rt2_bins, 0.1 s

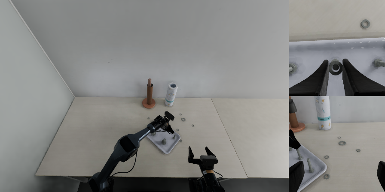R 180 -292 175, 97 0 -24, -1 -100 -3, 100. L 380 -130 82, 31 -32 -89, -72 -70 0, 19. Camera -61 43 952, 66 0 -75, 0 -100 0

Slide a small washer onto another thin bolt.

0 128 128 128 128 128 128 0 128 128 127 128 128 128 215
